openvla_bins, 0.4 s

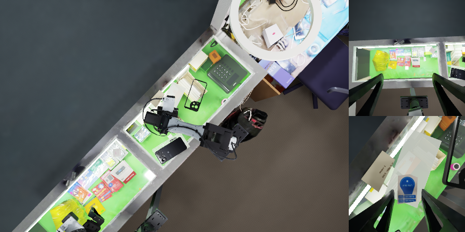R -31 -38 1297, 5 -42 91, 100 10 -1, 58. L -362 414 995, -35 -31 88, 71 -70 4, 98. Camera 1321, 0 -4 -100

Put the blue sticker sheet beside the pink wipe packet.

128 126 132 127 130 135 151 128 128 128 128 128 128 255
